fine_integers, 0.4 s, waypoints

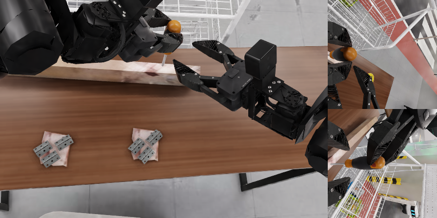R 490 -162 289, 69 59 -42, 65 -76 0, 56. L 521 -131 334, 40 -67 -63, -86 -51 -1, 30. Camera 154 3 976, 30 -15 -94, -7 -99 14
49004,-16155,28922,-22255,-8302,-14193,5596,52059,-13120,33408,21724,-12481,10512,3026

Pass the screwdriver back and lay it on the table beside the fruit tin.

51681,-13564,28912,-22324,-8360,-14162,4787,52059,-13120,33408,21735,-12478,10517,1536
